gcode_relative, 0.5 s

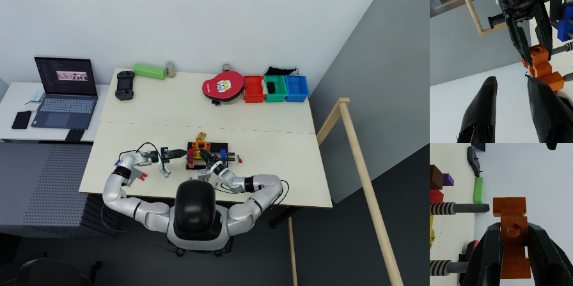R 310 14 183, 70 71 0, 0 -1 100, 20. L 277 80 230, 23 -97 -10, 24 16 -96, 25. Camera -155 -40 1126, 48 0 -88, 3 -100 2

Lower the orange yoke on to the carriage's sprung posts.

T1 G91 G1 X0.2 Y-0.7 Z-11.4 A0.0 B0.0 C0.0 S0.0
T2 G91 G1 X0.0 Y0.0 Z0.0 A0.0 B0.0 C0.0 S25.1
